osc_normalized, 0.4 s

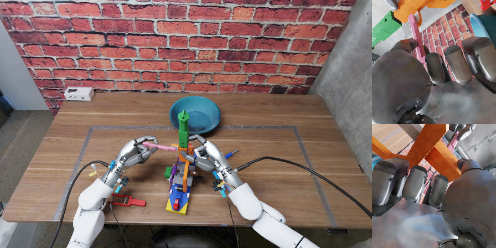R 507 25 229, 20 98 1, -98 20 0, 26, tips -19 -138 246, -17 -173 247, -3 -137 150, 18 -140 143, 34 -151 127. L 528 127 212, 4 -98 22, 99 0 -17, 10, tips -40 156 233, -41 174 233, -19 146 142, 0 150 131, 19 159 122. Camera 41 8 890, 66 1 -75, 2 -100 0

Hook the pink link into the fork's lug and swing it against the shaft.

[0.005, -0.005, -0.001, 0.001, 0.000, -0.007, 1.00, 0.000, 0.000, 0.000, 0.000, 0.000, 0.000, 0.000, 0.000, 0.000, 0.000, 0.000, 0.000, 0.000, 0.000, 0.000, -0.005, -0.018, 0.113, 0.411, -0.031, 0.002, 1.00, 0.000, 0.000, 0.000, 0.000, 0.000, 0.000, 0.000, 0.000, 0.000, 0.000, 0.000, 0.000, 0.000, 0.000, 0.000]
